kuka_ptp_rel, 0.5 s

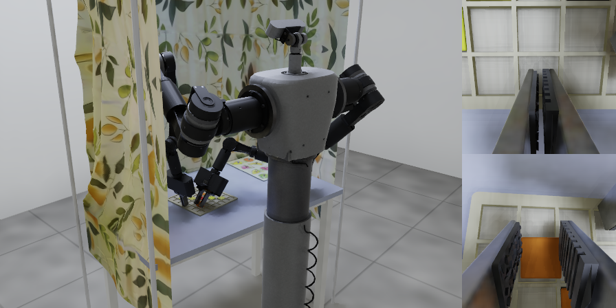R joints 132 -102 -131 -67 45 79 -52, 368 145 29, 1 59 -80, 99 11 9, 24. L joints -28 100 77 -104 146 11 103, 424 181 21, 3 -24 -97, -99 -10 0, 3. Camera -1028 1153 875, 72 -61 -34, -65 -76 0

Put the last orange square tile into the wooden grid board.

R: PTP_REL {A1 0.61, A2 1.51, A3 -2.31, A4 -1.02, A5 1.64, A6 -1.09, A7 1.61}
R: GRIP(19.1)
L: GRIP(1.3)
